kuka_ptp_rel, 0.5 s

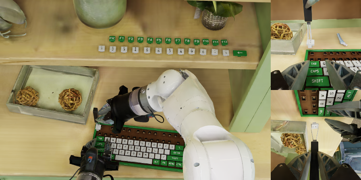R joints -161 93 96 -54 -48 14 -55, 573 78 146, 10 72 -68, -99 13 0, 15. L joints 71 -51 -31 -108 -51 9 48, 531 73 42, 92 -14 -36, -15 -99 1, 31. Camera 9 -17 1196, 53 -1 -85, 0 -100 2

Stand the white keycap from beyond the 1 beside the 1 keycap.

R: PTP_REL {A1 -0.08, A2 -0.02, A3 0.03, A4 0.07, A5 -0.05, A6 -0.02, A7 0.00}
R: GRIP(0.0)
L: PTP_REL {A1 -0.14, A2 -0.97, A3 0.55, A4 4.02, A5 5.56, A6 -7.35, A7 -1.62}
L: GRIP(32.1)
